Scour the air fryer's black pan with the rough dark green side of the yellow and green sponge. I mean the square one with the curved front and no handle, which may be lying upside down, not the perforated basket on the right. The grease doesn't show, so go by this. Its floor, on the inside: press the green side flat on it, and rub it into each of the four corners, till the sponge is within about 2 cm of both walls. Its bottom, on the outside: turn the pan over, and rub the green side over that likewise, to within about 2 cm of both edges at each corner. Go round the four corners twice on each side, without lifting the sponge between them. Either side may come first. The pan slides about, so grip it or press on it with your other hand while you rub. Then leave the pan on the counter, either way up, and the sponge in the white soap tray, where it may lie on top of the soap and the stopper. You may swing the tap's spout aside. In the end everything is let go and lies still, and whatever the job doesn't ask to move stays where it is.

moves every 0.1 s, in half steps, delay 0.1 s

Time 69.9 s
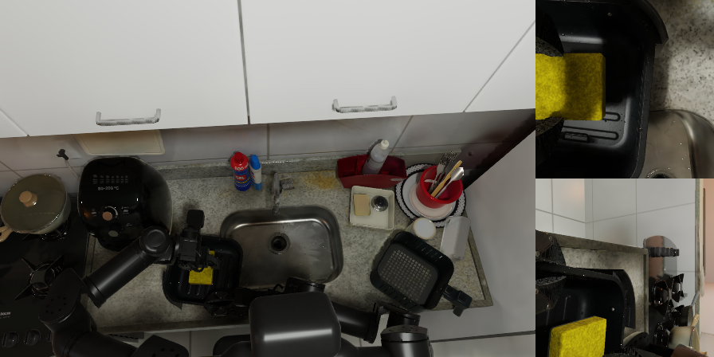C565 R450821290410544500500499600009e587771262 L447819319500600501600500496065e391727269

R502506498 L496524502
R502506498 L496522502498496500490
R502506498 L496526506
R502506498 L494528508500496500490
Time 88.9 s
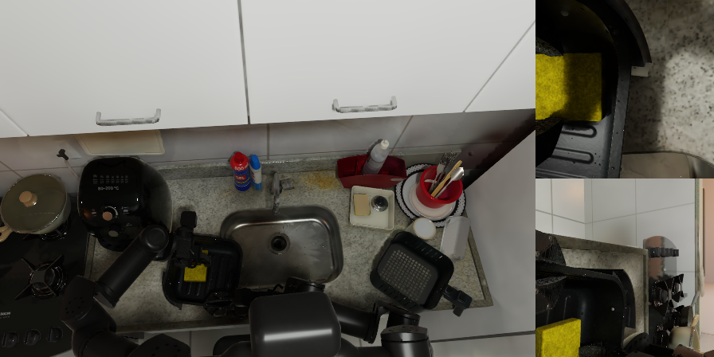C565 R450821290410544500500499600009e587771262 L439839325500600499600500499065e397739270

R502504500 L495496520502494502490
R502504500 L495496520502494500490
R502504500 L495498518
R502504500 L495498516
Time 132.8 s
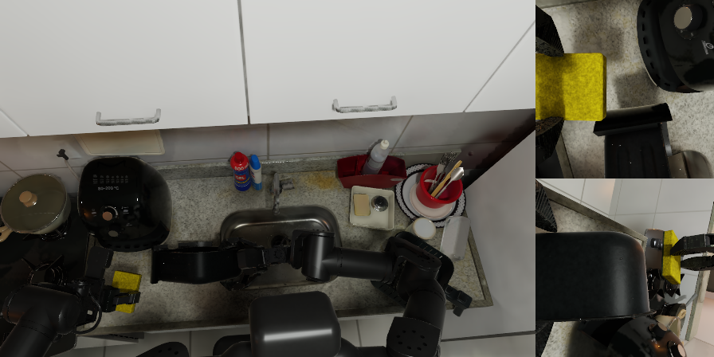C565 R459791314416554498488486598088e596749295 L398785296507597525598498481065e387680213

R502512498480512499490
R502510496480510499490
R502506498472516500504
R500500498468520502500
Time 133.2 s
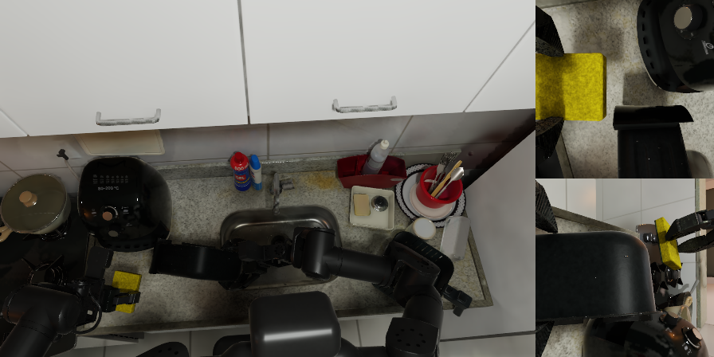C565 R460793313416553497499503600086e595752292 L398785296507597525598498481065e387680213

R500494500470520502500
R500490504470520504500
R500496504468520504500
R500500500500500500500
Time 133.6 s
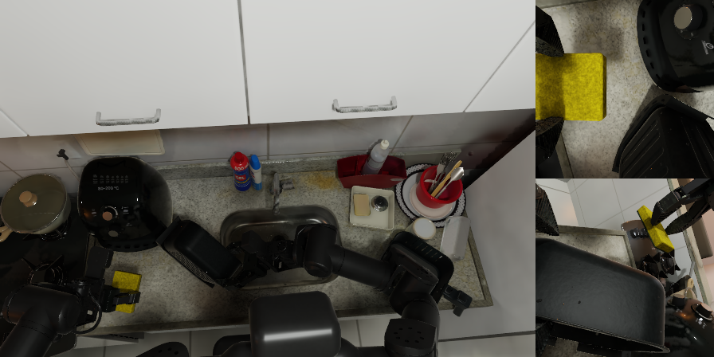C565 R460792313414551497512526596082e593756288 L398785296507597525598498481065e387680213

R500500500500500500500
R500496500494504500500
R502500508
R498498504
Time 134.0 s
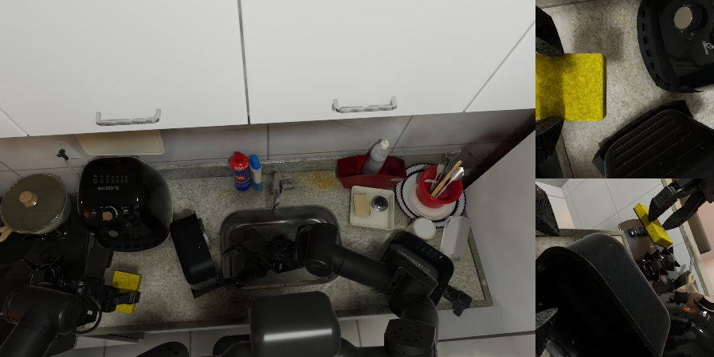C565 R460792313414551497514530595081e593757287 L398785296507597525598498481065e387680213

hold
R498498502
hold
hold
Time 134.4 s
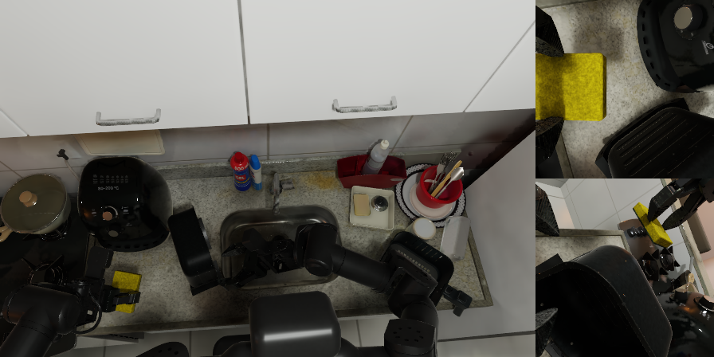C565 R460792313414551497514530594081e593757287 L398785296507597525598498481065e387680213

hold
hold
hold
hold
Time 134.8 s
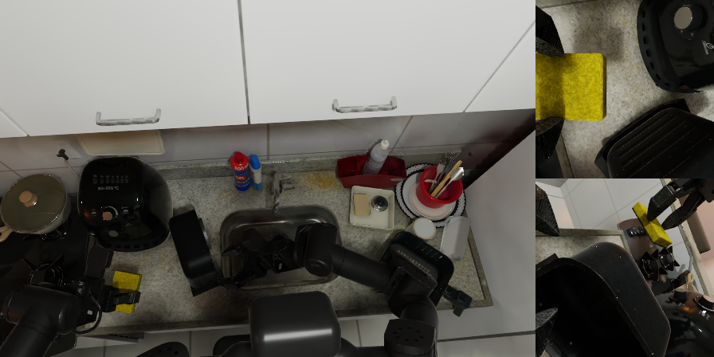C565 R460792313414551497514530594081e593758287 L398785296507597525598498481065e387680213

hold
hold
hold
hold
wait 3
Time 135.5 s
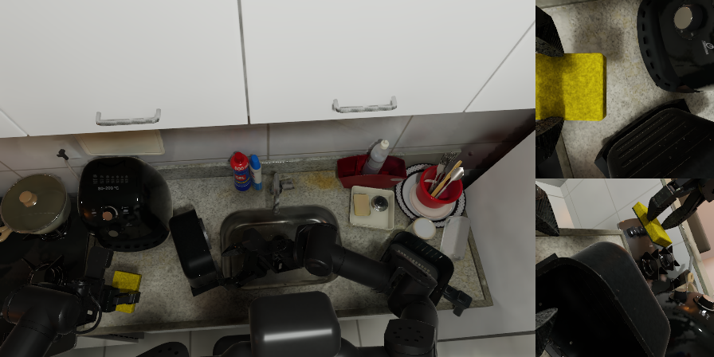C565 R460792313414551497514530594081e593757287 L398785296507597525598498481065e387680213

hold
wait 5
R512496501502500502514
R522492501502500502514
R532492504502502502512
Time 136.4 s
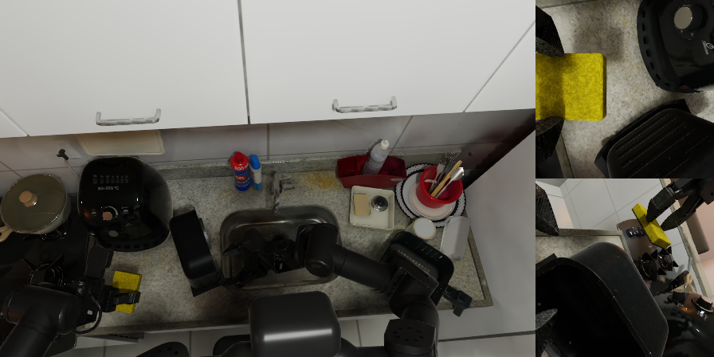C565 R461791313414551497514529595086e594757287 L398785296507597525598498481065e387680213

R530490502500502502506
R532492500
R530490502502502502500
R520494503
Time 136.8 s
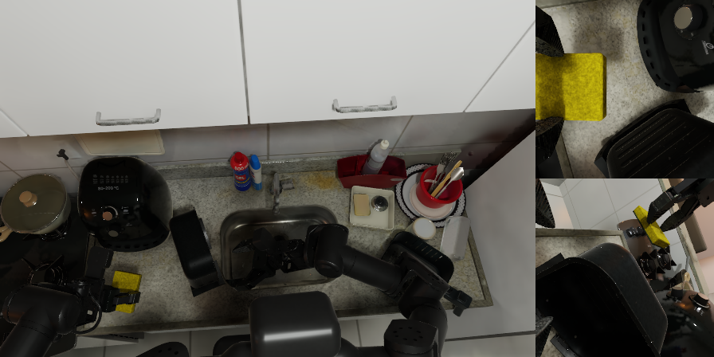C565 R467789313413550498514528595095e599756285 L398785296507597525598498481065e387680213

R516502501502502502500 L508508500498506502490
R516506501504504504500 L518514503496512504490
R520508501506506506500 L528518504494516502490
R522510497504506506500 L530518504494516502490
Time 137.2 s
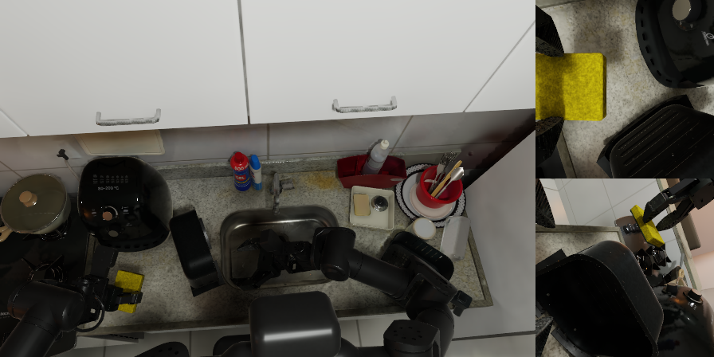C565 R470789315412547502516526595095e604755282 L400787296506597523597500476065e386681215

R522512495504506506500 L530518504494514502490
R516510495 L520512503496510502490
R512516493502504504500 L520512503496510502490
R510514499505506508500 L522516503496512504490
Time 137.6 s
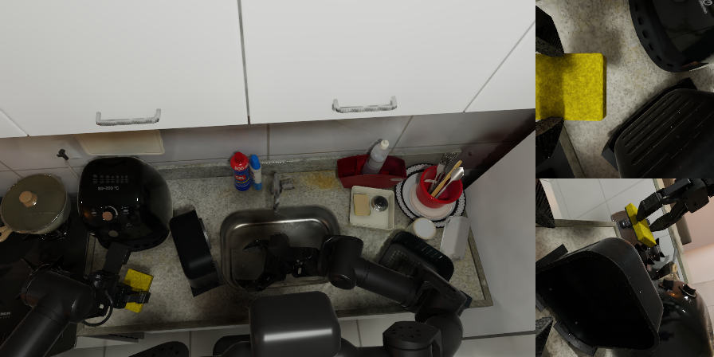C565 R473790315410543507519523595095e609755276 L404790297507598520595500468065e384684221

R514522495505506508500 L528518504496514502490
R516526495505508508500 L528518504496514502490
R514526495505508508500 L528518504494514502490
R510522493502504504500 L520512503496510502490
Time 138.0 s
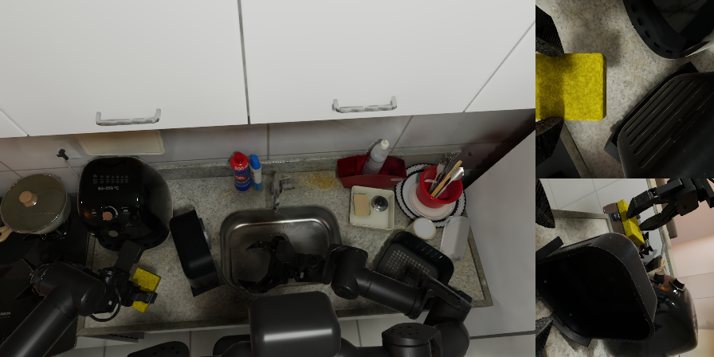C565 R475792316408536515522519596095e612756270 L409793298506598516592501460065e382688226

R512520495502506504500 L518510505498508502490
R514518501507508508500 L522512505498508502490
R518530497507510510500 L530514506496508500490
R518532495507510510500 L530514506496508500490
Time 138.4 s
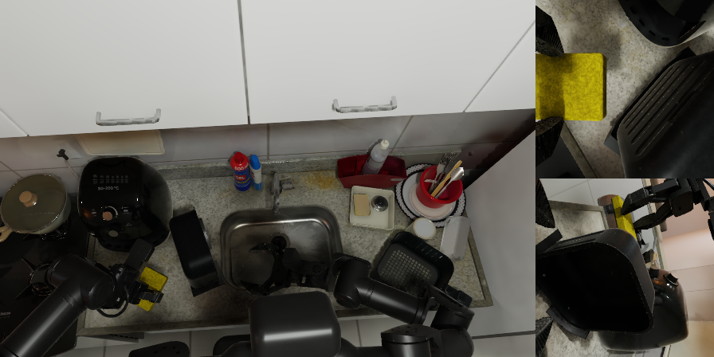C565 R477794316407530521526515595095e613757265 L413795299506599514589501454065e380692231

R512524495502506506500 L518508505
R512524495504508506500 L520506505
R514522501509510513500 L522508507
R518534495509512513500 L530510508
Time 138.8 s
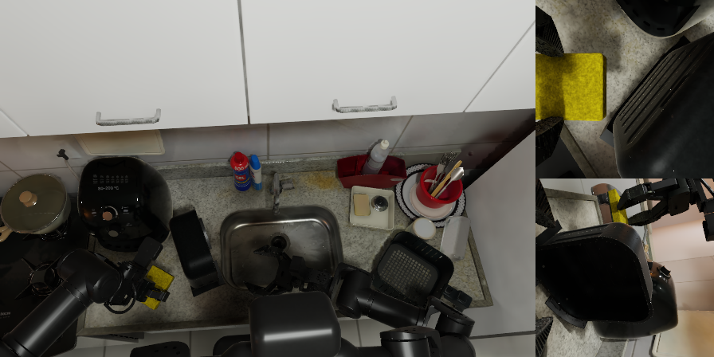C565 R480798317407521528531511594095e614759259 L417797300506599513588501452065e380696235

R512530495505508508500 L520508505
R510526495504508508500 L522504503
R512520499507510512500 L526502502
R514528497509510513500 L532502502
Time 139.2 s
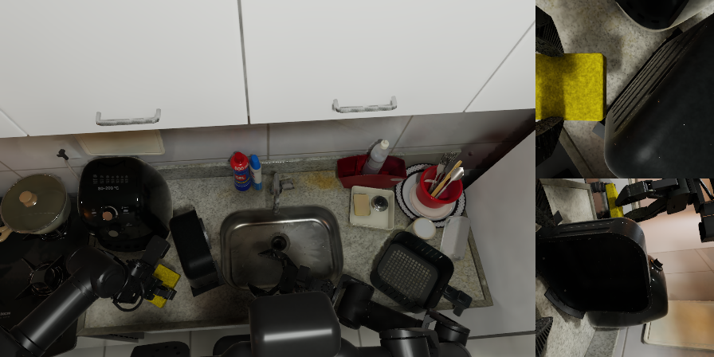C565 R482802317407512536537508593095e611761254 L422798301506599513588501452065e379699239

R514528497507510510500 L530502504
R508518498502506504500 L530502504
R502508498 L532502504
L532502504
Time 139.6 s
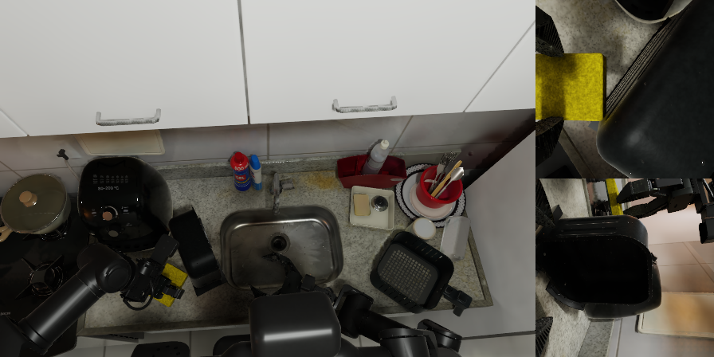C565 R484806317409505541541506591095e608764250 L427798302506599513588501452065e379703242

L522502503
L522502505
L526502508
L531502510
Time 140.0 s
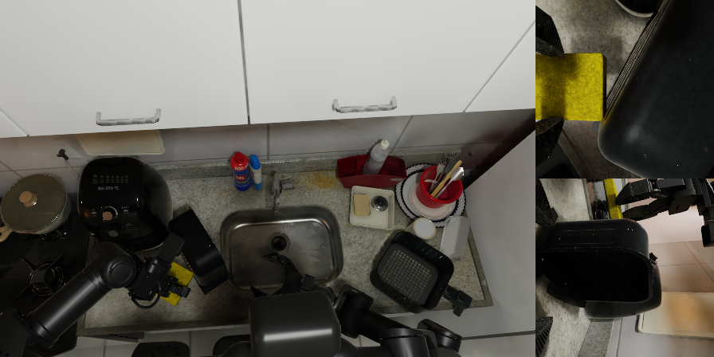C565 R484806317409505541541506591095e608764250 L432798303506599513588501452065e380706246

L522500507
L521500509
L525500512
L531502514
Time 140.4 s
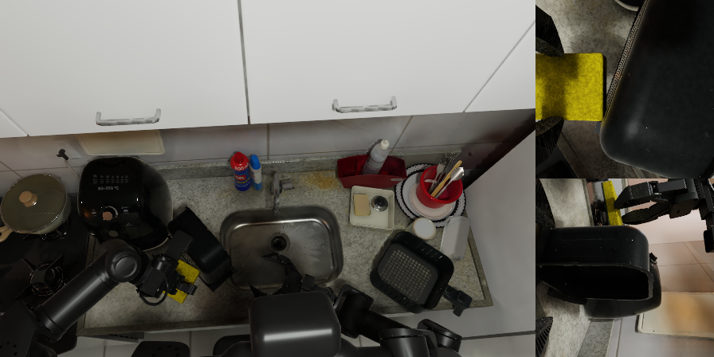C565 R484805317409505541541506591095e608764250 L436798305506599513588501452065e381711250

L521502511e509528523
L519500513e509528523
L523502513
L523502513
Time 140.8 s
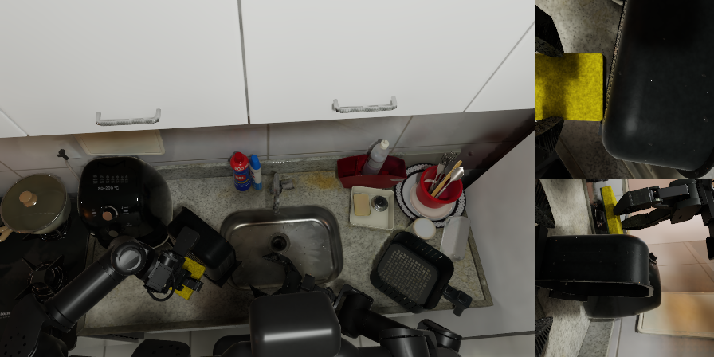C565 R484805317409505541541506591095e608764250 L441798307506599513588501452065e382716254

L517502511
L513500511
L502496498
L491494487
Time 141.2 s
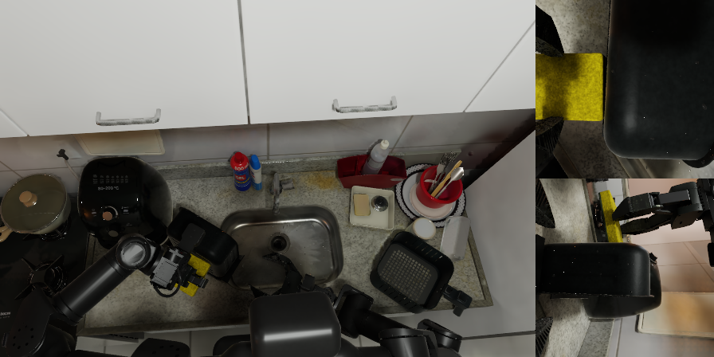C565 R484806317409505541541506591095e608764250 L443798309506599512588501452065e383718257

L481492481
L479492477
L485494483
L485492485
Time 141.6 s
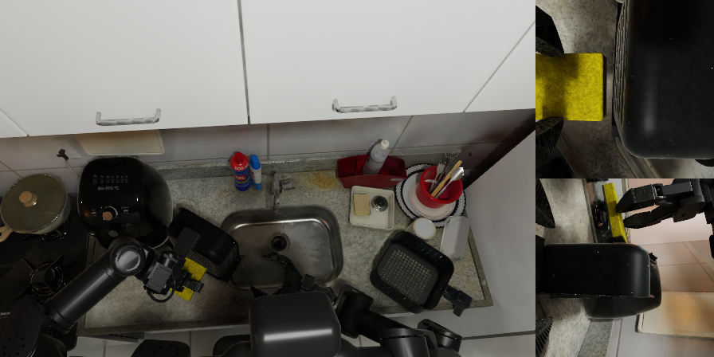C565 R484806317409505541541506591095e608764250 L440796306506599513588501452065e382714252

L483490483500496500490
L477488483502494500490
L477490483
L477490481502496500490
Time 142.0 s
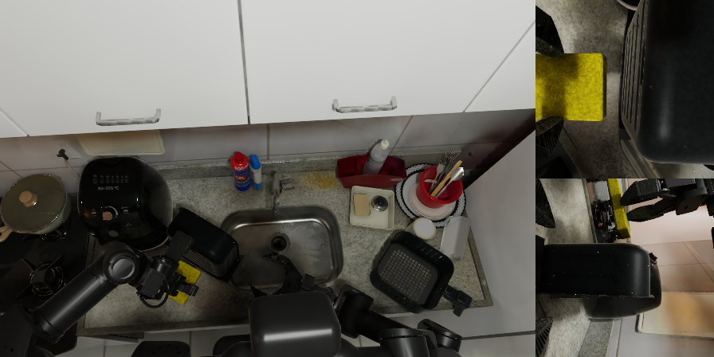C565 R484806317409505541541506591095e608764250 L437794303506599513589501454065e380708247

L479490481
L487492487
L485492491502496500490
L481490489504494498490
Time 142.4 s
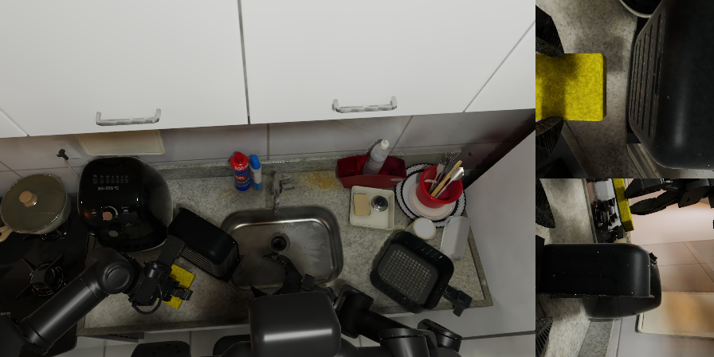C565 R484806317409505541541506591095e608764250 L433792300506599515590501456065e379701241

L473488486502494500490
L475488486502494500490
L475488488504494498490
L475488486502494498490
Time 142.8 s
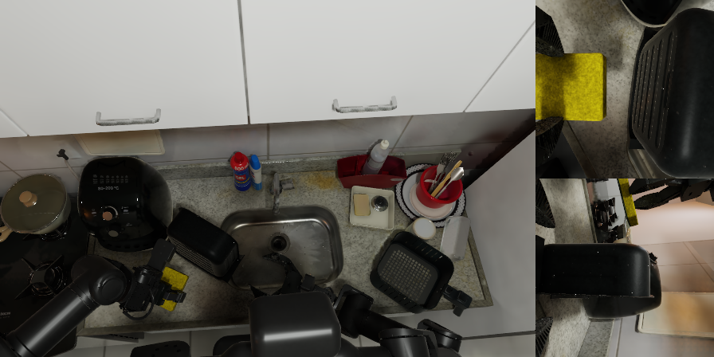C565 R484806317409505541541506591095e608764250 L429790298507598517592501460065e380693234

L475488486502492500490
L481490491502494500490
L478492495502496500490
L474494498502494500490
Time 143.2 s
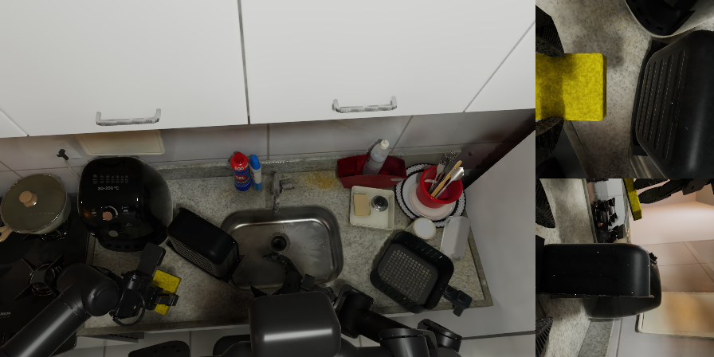C565 R484806317409505541541506591095e608764250 L424788295507598519593501464065e382687227

L470492498502492500490
L470492498502492498490
L470492500504492498490
L470492500504492500490
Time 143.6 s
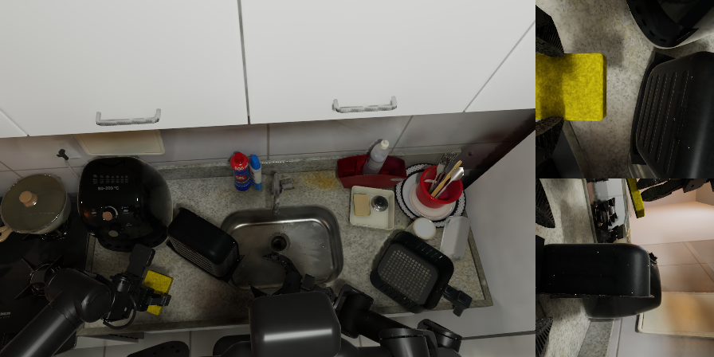C565 R484806317409505541541506591095e608764250 L419786295506598521595500468065e383683223

L470492498502494500490
L476494499502494500490
L476496501502494500490
L478496503
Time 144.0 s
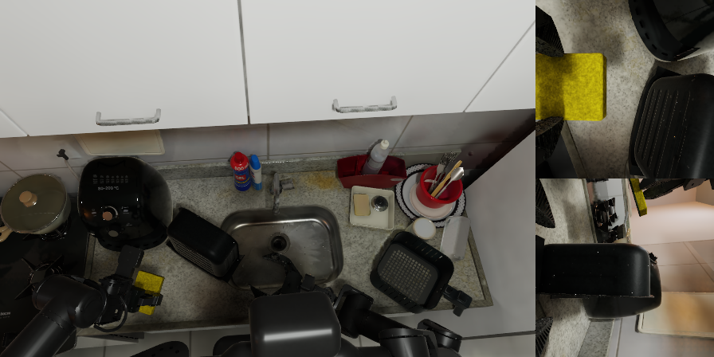C565 R484806317409505541541506591095e608764250 L413785295506597522596501472065e385681218

L478496505500496500490
L480498501500494500490
L482498501
L482498501502496500490
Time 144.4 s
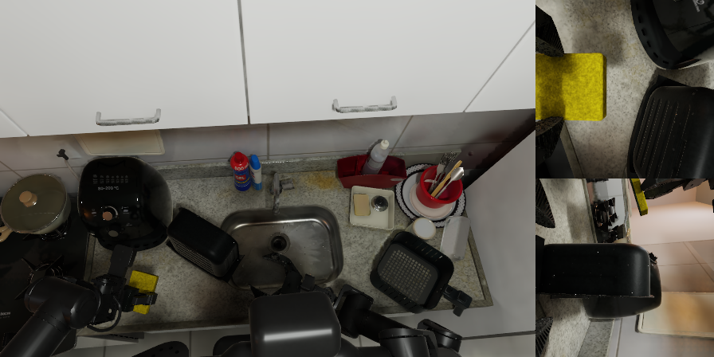C565 R484806317409505541541506591095e608764250 L410784295505597523597501475065e386680217

L484496501e506488492
L488498501502496500490
L488500501
L488500499
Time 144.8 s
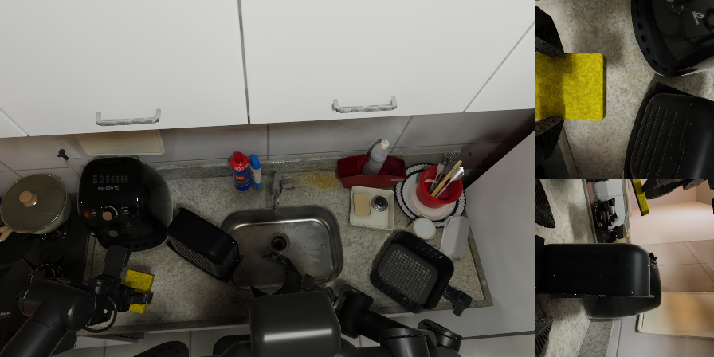C565 R484806317409505541541506591095e608764250 L407784296505597524597501477065e387678215

L488500499500498498490
L488500499
L490498501500496500490
L490498501
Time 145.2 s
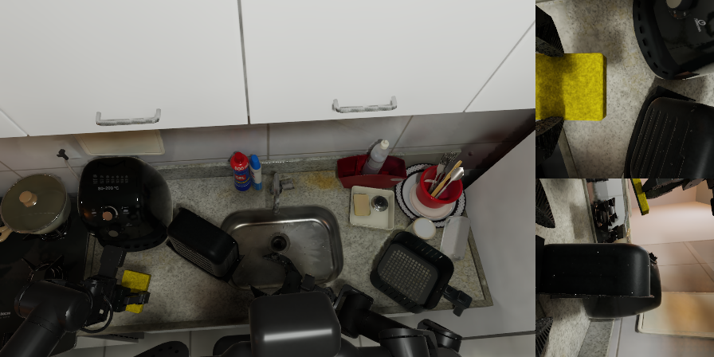C565 R484806317409505541541506591095e608764250 L405784296505597525598500478065e387678215

L490498501
L488498501500498500490
L488498501
L488498501502496500490
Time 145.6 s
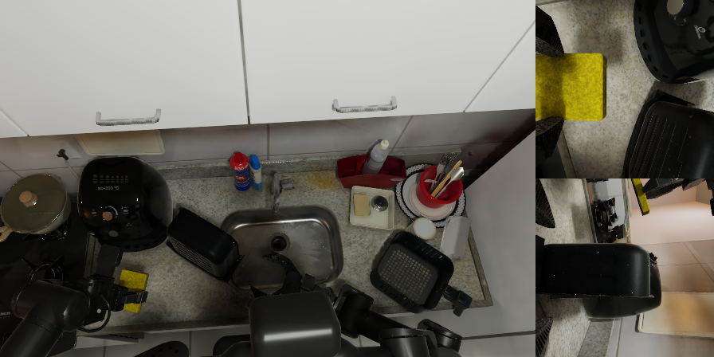C565 R484806317409505541541506591095e608764250 L403783296505597525598500479065e387678214

L490500499
L494500500
hold
hold
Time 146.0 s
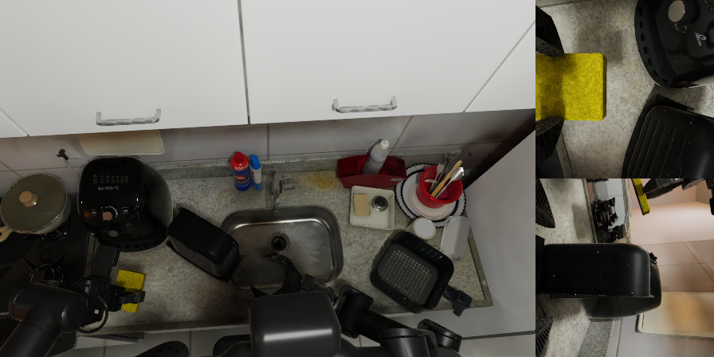C565 R484806317409505541541506591095e608764250 L402783296504597525598501481065e388678214

hold
R490500503500502502500
R480500507500506502500
R474498506500506502500
R474498504498504502500
R478500505498504500500
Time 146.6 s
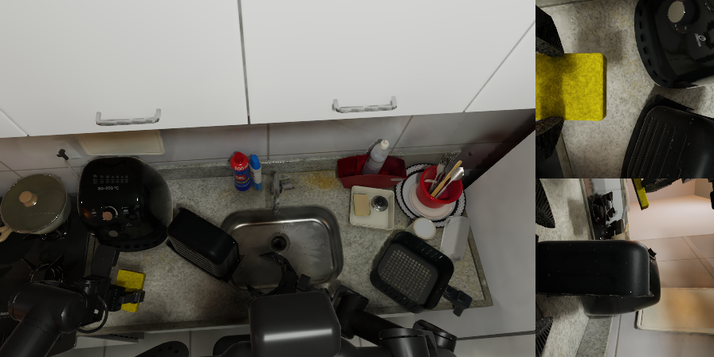C565 R481805318410505544544507589095e605766250 L402783296504597526598501481065e388678214

R480498505500504500500
R484496503500504502500
R484498501
R486500501498502500500
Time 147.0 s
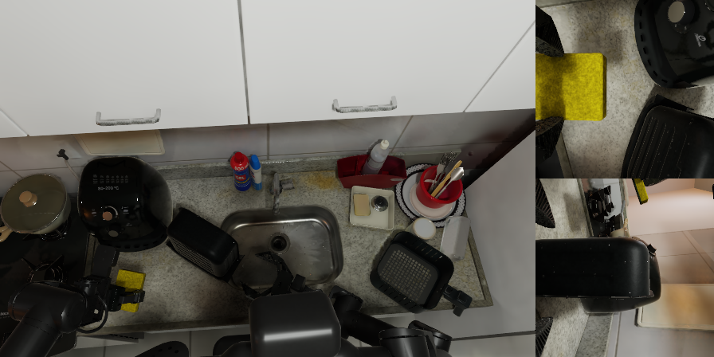C565 R478805320412505547547508588095e602767250 L402783296504597526598501481065e388678214

R486500501500504500500
R486496503
R486498499
R488498501498502500500
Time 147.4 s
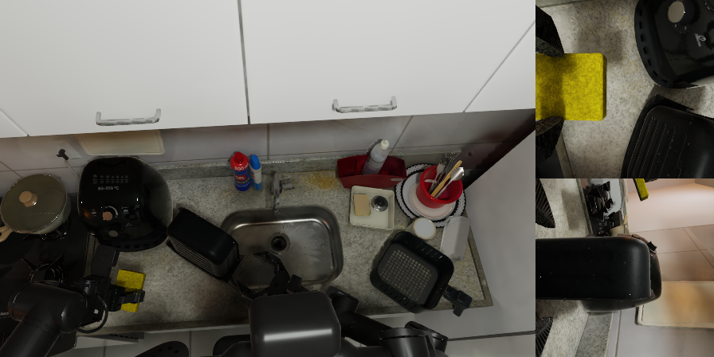C565 R476805320413505549549508587095e601768250 L402783296504597526598501481065e388678214

R488500503
R486494501500502502500
R488496501
R488500501500502502500
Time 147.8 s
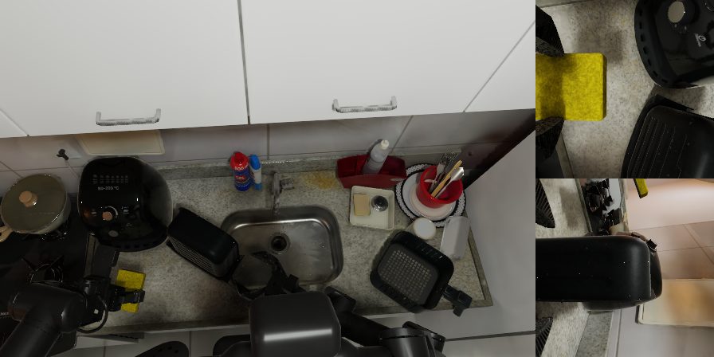C565 R474805321414505550550509586095e599769250 L402783296504597526598501481065e388678214

R488500501
R488498501500502500500
R488498501
R488496501500502500500
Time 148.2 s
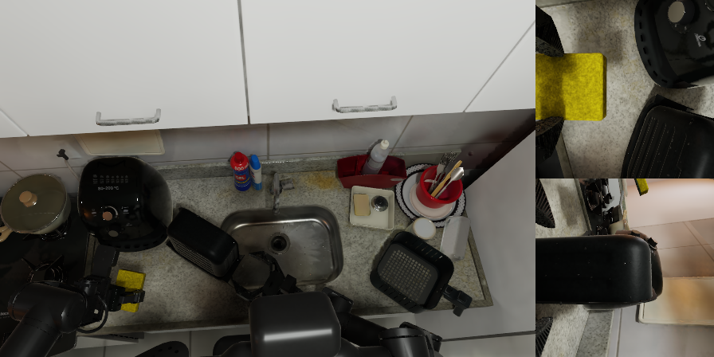C565 R473806321414506551552509585095e597770249 L402783296504597526598501481065e388678214

R492496502
R494496500
R496498498
R496498498
